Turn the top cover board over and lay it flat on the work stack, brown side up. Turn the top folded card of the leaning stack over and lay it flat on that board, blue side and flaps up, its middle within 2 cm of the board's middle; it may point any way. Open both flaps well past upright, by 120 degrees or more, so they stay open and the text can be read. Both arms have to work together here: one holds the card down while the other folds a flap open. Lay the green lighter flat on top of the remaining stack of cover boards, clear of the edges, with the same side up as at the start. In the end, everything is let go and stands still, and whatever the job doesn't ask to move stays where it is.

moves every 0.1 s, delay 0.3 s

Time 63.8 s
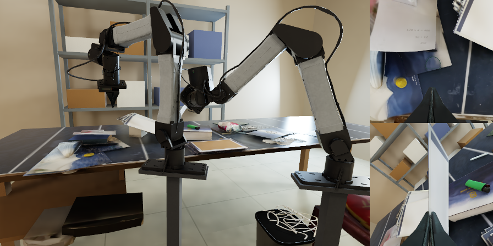C510 R499514470476512596568573508003 L427520464488594532593499538000

R528516489496507509497 L534501514494499501500
R522510491497506507497 L527501509495499501500
R527509490497507508497 L527501504495498501500
R533511488497509510497 L529502503495498501500
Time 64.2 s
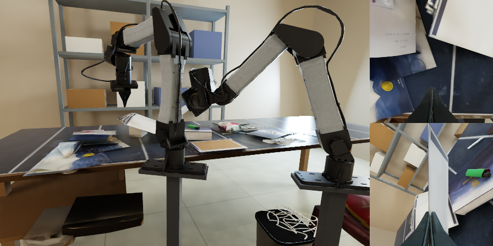C510 R503518468478514597555584500003 L437520471490595530594499533000

R540516486497510509497 L534502505494499501500
R542519486497511510497 L541505499494501501500
R543519486496512511497 L540507490494500501500
R543518486496512511497 L537508485494500501500
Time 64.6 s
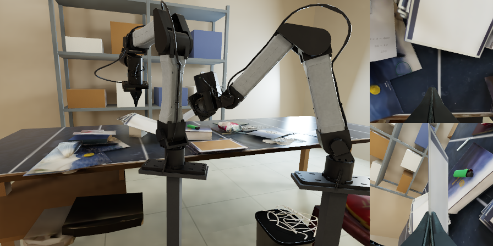C510 R510521465482515597549587495003 L446520475492596527595499530000

R540520487497512511497 L537507484495500501500
R539526487498512511497 L537508485495500502500
R537530487498511509497 L537510485494500502500
R534533488499511511497 L537510485494500502500
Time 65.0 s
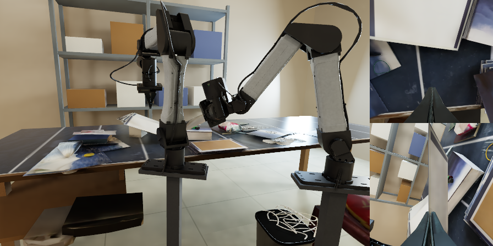C510 R521526462490517598537592488003 L460522477496597524597498524000

R531534489501511512497 L536510485495500502500
R528535491502511512497 L535510484495499502500
R526536492501510510497 L532509485495499502500
R522529493501509509497 L527508487496499503500
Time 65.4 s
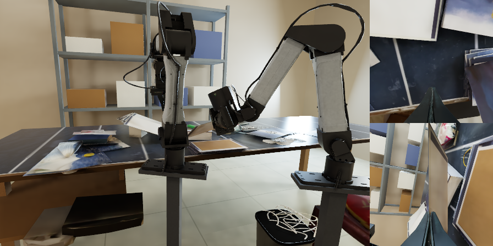C510 R531535458498518598523596483003 L477526475499598519599498517000

R519521494501508508497 L522507487496498503500
R517519494501507505497 L517507488497498503500
R517519494501506502497 L512506489497497503500
R515516495500504499497 L504505490498497504500
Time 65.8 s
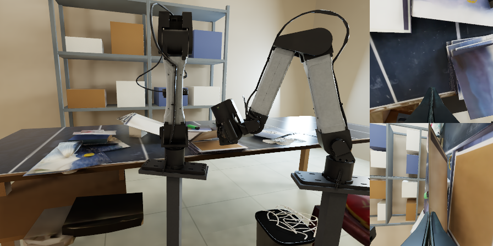C510 R536543456503517598511598483003 L488528473501599516599497512000

R513513496500503497497 L502504491498497504500
R511509497499502496497 L501504491498497504500
R511510497499502495497 L502505491498498504500
R511511496499502494497 L502505491498498504500
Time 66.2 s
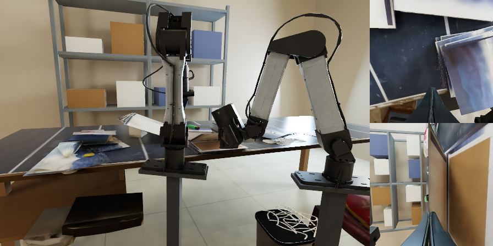C510 R537545456505516599503599484003 L494529472502599514599496511000

R511511496498502493497 L502506491497499504500
R509509497499502494497 L502505492498499504500
R506506498499501495498 L500505492498499504500
R505505499499501496498 L498505493498498504500
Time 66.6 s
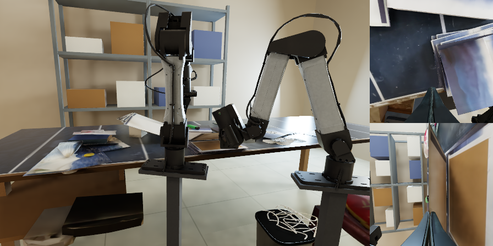C510 R539546455506516599503599484003 L497529472503599513599496511000

R503504499499500497498 L495505493498498505500
R501502500 L494505493498498505500
L493506493498498505500
L493505493498498504500
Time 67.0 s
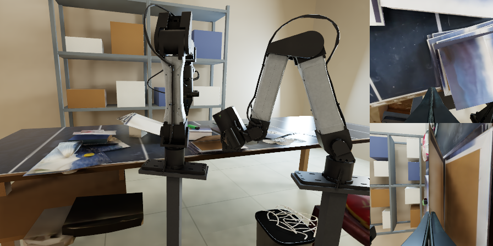C510 R540547455508516598505599484002 L499529471503599513599496510000

L494504494498498504500
L496501497
L498500498
hold
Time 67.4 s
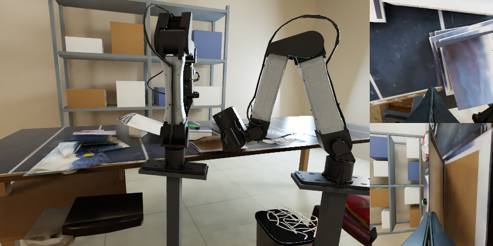C510 R540547455508516598506598483002 L498530470501599512599498511000

hold
hold
hold
R496502495502500500498 L511508500499495499500
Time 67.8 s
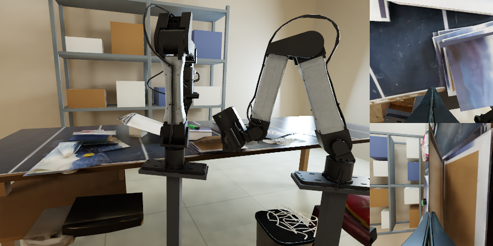C510 R540547455508516598506598483002 L497530470498599511599500512000

R492503489504500501498 L523518501497490498500
R493506489506500502498 L532526503495485498500
R495505491506500504498 L535531507495482498500
R498502496506501506498 L530528509496481498500
R498502497505501506499 L529528509498481497500
